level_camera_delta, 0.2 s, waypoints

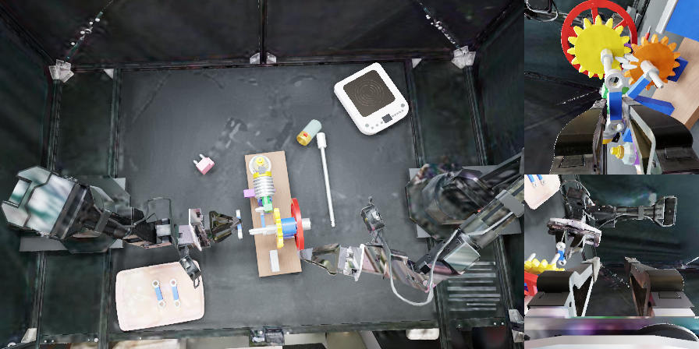R 80 765 26, -97 17 19, -16 -98 10, 27. L -62 919 101, 99 1 12, 3 95 -32, 11. Camera 1053, 0 97 23, 100 0 0

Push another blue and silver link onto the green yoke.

R500500500500500501501 L503497503499499499489
